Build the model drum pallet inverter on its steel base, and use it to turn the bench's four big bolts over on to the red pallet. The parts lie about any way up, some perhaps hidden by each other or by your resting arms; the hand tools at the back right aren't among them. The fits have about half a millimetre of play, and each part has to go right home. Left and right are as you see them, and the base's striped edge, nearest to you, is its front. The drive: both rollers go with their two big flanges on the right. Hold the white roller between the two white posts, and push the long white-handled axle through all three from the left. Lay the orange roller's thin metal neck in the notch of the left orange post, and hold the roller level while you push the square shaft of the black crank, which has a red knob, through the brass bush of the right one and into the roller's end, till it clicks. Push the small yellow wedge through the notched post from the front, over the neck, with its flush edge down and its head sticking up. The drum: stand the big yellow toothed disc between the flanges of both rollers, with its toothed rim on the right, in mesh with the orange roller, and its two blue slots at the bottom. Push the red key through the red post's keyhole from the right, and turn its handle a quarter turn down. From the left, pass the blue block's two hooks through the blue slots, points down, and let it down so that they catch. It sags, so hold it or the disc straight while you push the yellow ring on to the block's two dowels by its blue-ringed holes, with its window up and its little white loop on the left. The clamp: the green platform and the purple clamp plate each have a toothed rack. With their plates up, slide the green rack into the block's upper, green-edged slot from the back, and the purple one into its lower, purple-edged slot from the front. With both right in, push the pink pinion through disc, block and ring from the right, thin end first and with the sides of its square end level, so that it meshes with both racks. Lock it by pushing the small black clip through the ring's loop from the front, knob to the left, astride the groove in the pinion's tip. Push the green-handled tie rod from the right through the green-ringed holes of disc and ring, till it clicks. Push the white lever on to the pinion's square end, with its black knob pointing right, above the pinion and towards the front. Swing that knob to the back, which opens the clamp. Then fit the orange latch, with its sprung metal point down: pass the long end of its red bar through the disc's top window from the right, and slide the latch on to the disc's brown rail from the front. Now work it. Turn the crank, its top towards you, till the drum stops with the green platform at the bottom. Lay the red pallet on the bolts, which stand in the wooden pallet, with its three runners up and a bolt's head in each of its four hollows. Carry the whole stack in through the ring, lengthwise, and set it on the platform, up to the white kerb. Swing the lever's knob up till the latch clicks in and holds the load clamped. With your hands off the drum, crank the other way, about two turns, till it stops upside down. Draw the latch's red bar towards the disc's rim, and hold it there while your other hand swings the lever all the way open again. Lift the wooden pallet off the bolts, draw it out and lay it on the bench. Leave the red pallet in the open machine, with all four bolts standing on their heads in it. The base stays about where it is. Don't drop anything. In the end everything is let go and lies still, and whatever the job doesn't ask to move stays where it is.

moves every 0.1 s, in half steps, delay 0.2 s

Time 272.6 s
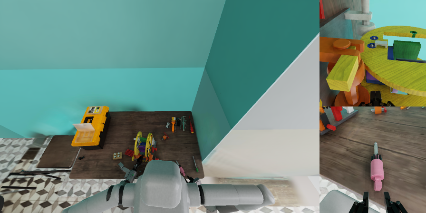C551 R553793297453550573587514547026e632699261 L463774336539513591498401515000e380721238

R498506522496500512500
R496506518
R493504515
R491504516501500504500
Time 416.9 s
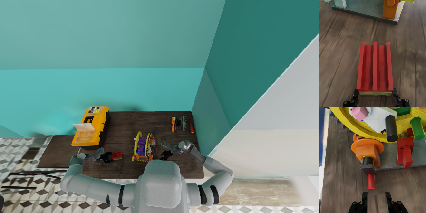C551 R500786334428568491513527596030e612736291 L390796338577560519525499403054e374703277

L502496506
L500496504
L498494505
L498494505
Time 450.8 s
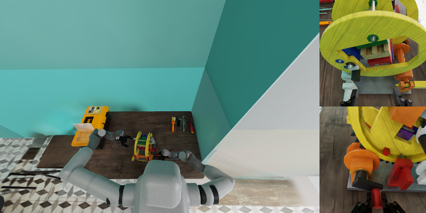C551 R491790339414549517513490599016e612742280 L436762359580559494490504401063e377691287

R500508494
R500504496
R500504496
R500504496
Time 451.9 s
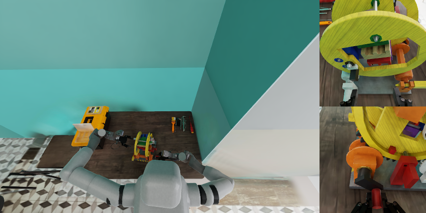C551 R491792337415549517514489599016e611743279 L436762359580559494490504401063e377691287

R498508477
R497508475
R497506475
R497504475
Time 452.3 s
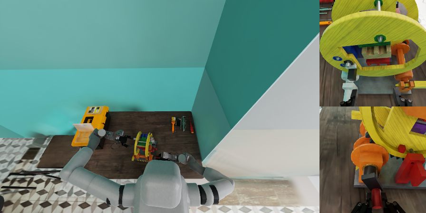C551 R491793335415549517514489598016e612743277 L436762359580559494490504401063e377691287

R497500474
R497500480
R497500486
R498500490
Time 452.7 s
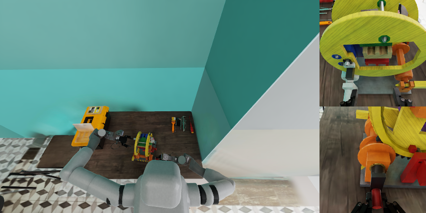C551 R490793332415550517514490599016e612743276 L436762359580559494490504401063e377691287

R498500490
R498500490
R499500492
R499500492
R499500492
R499500492
R498500494
R499500496
R499500496
R498500494
R499500492
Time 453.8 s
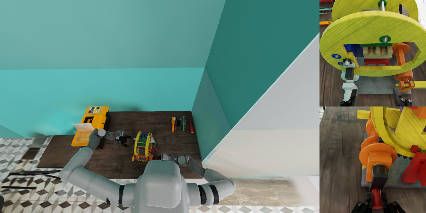C551 R490793332415550517514490599016e612743276 L436762359580559494490504401063e377691287

R498500490
R498500490
R498498490
R498498490
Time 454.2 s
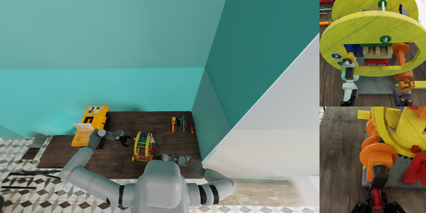C551 R490793331415550517514490599016e612742276 L436762359580559494490504401063e377691287

R499498492
R497500492
R500500500
hold
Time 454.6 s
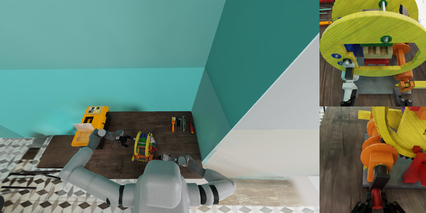C551 R490793331415550517514490599016e612742276 L436762359580559494490504401063e377691287

hold
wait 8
R497500499500500500516
R497500499500500500516
R500500500500500500512
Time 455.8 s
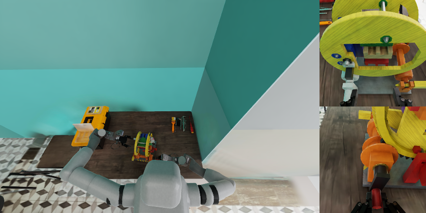C551 R490793331415550516513490599017e612742276 L436762359580559494490504401063e377691287

hold
hold
hold
R500498504
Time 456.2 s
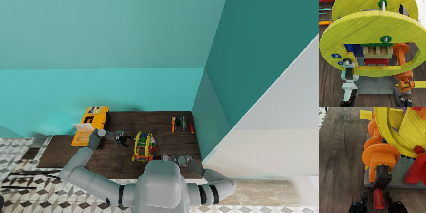C551 R490793330415550516513490599030e613742276 L436762359580559494490504401063e377691287

R513490501 L505500492492492490500
R526484497 L510500481484484480500
R547474495 L508508469479482478468
R559466491 L505512466477482479468
R539478496 L503512463477482479479
R513494500 L501514461477482479495
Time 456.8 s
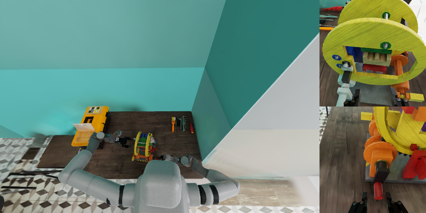C551 R498789329415549516513491599030e617737274 L438760355589545498502493400036e375693282

L500514460477482479500
R499496503 L499514458477484479500
R499496503 L499512458477484477500
L499514458477482477500
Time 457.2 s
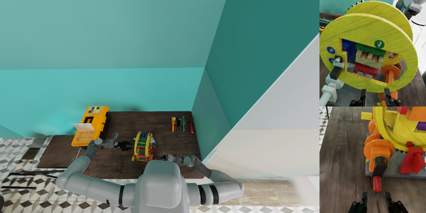C551 R500788328415550516513491599030e620734272 L438761348595530504512477403031e373696276

L501514455477482479500
L501514455477482479500
L502512459479482478500
L501512457479484478500
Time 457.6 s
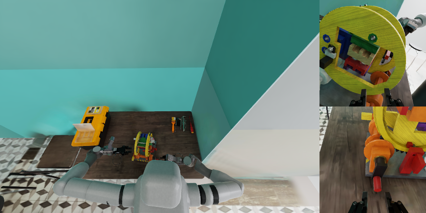C551 R500788329415550516513490599030e620734272 L438762341598515514519460410031e372697271

L502510459477484477500
L503512461477482477500
L504512460477482479500
L506512459477484479500
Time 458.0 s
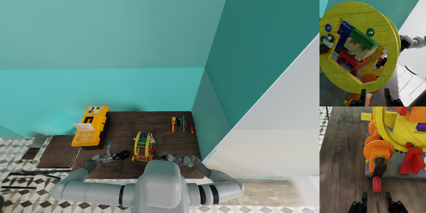C551 R500788329415550516513490599030e620734272 L439763334597501525522444420031e372698266

L508508463477484479500
L510510464477482477500
L511508466478482476500
L513510465477484479500
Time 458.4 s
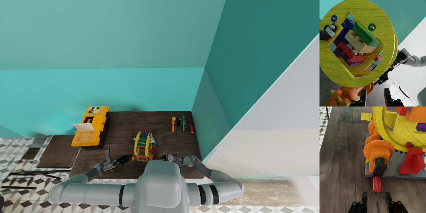C551 R500788329415550516513490599030e620734272 L439763328592490539521430432031e372698264

L517506470477484479500e500508494
L517504472477484477500
L520504478478484476500
L525504480478484476500
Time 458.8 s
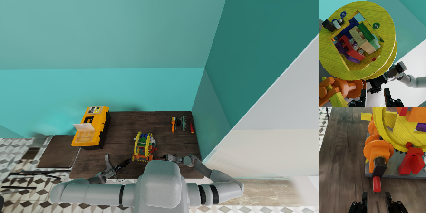C551 R500788329415550516513490599030e620734272 L442764323583482553516417446031e372699264

L532500488478484476500
L534498494478484474500
L547492511480484473500
L553488521481486477500
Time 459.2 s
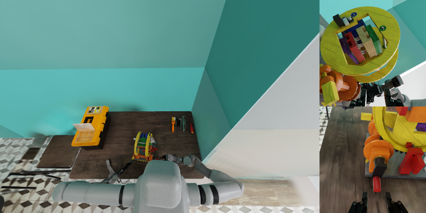C551 R500788329415550516513490599030e620734272 L446764322572479566508408461031e372702265

L542490515488492485500e503520503
L530492517495496491500e500514496
L525496521494498496500
L525494521496498495500
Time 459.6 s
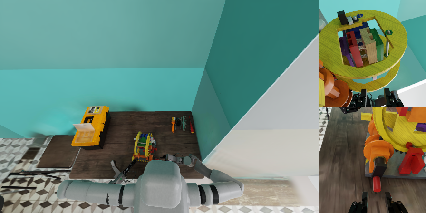C551 R500788329415550516513490599030e620734272 L454762326564477573500405470031e373706267

L521492516
L517494513499498496500
L513494512
L513496512
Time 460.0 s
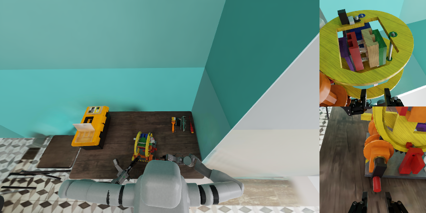C551 R500788329415550516513490599030e620734272 L458761330562477575498404472031e373707268

L513496512497500499500
L512496510e501508491
L510494509499498496500e501508491
L503500503
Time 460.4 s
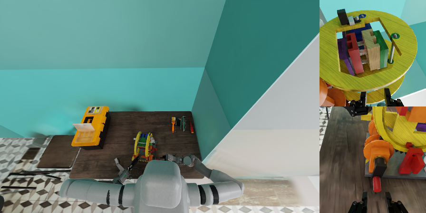C551 R500788329415550516513490599030e620734272 L460760333562477575498404473031e373708268

L504504499
hold
hold
R524476508511500502500
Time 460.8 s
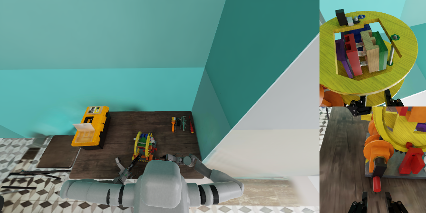C551 R500788329415550516513490599030e621732272 L460759333561477576497404473031e373709268

R547452517521500505500
R538448529525498506500
R516452537528496507500
R491452546529496509500
R484458555527496509500
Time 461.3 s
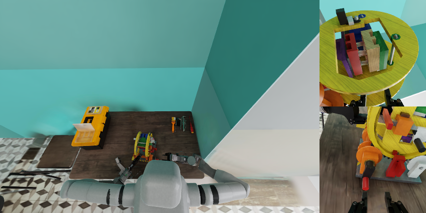C551 R505777334412541523512474596030e623728271 L461760333561477576497404473031e373709268

R472462557523496511500
R471472553519496510500
R471476543515496507500
R486488526508498504500
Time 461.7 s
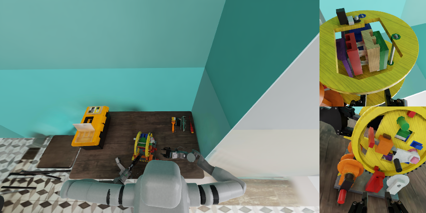C551 R500769345408531526512459590030e621732275 L461760333561477576497404473031e373710268

R488488519506498504500
R489490521506498504500
R486488520506498504500
R490492519504500505500
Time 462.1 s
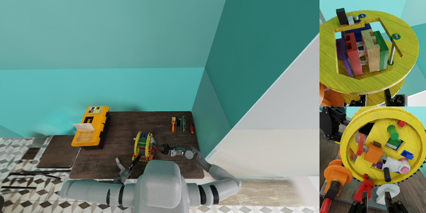C551 R497766349407526526512454588030e617736278 L461760333561477576497404473031e373710268

R492494514
R494496513503498501500
R494494513503498503500
R494494513
